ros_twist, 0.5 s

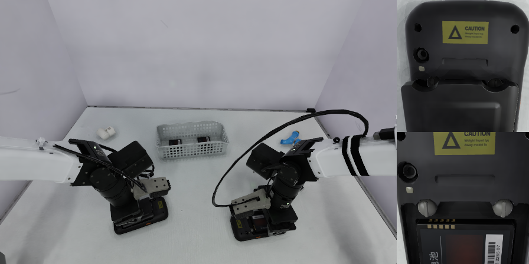R 193 -189 32, -5 8 -100, 99 16 -4, 74. L 206 179 42, 14 -12 -98, -92 -38 -8, 57. Camera -86 4 589, 76 0 -65, 2 -100 2

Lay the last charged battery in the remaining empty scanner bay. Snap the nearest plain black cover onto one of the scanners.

right_twist: {linear: {x: 0.030, y: -0.023, z: 0.055}, angular: {x: -0.01, y: -0.01, z: -0.23}}
right_gripper: {position: 0.076}
left_twist: {linear: {x: -0.001, y: 0.000, z: 0.001}, angular: {x: -0.01, y: 0.01, z: -0.01}}
left_gripper: {position: 0.046}
